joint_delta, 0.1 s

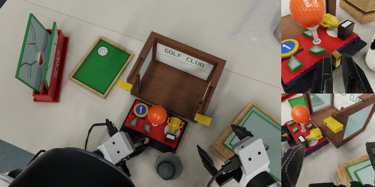R joints -13 -46 -10 -26 31 41 51, 278 -123 112, 49 76 -42, 84 -54 0, 83. L joints 3 36 -39 -42 -17 25 16, 217 15 41, 77 -55 -32, -58 -81 0, 13. Camera 99 -34 681, 32 17 -93, 46 -89 0

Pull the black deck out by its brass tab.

L499502505502494506491515
